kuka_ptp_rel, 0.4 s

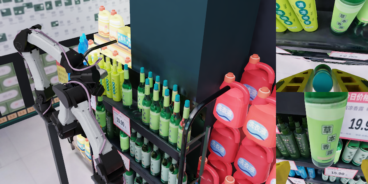R joints 91 136 66 8 70 59, 148 102 -31, 94 17 -30, 20 -98 4, 94. L joints -64 79 55 -51 -39 -68, 210 113 129, 64 10 -76, 15 -99 0, 23. Camera -324 -866 796, 53 67 -52, 78 -62 -1

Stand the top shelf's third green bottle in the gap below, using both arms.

R: PTP_REL {A1 -2.85, A2 -0.35, A3 -0.87, A4 5.72, A5 -2.95, A6 -5.95}
R: GRIP(92.8)
L: PTP_REL {A1 0.01, A2 -0.02, A3 0.01, A4 0.00, A5 0.07, A6 -0.03}
L: GRIP(0.0)
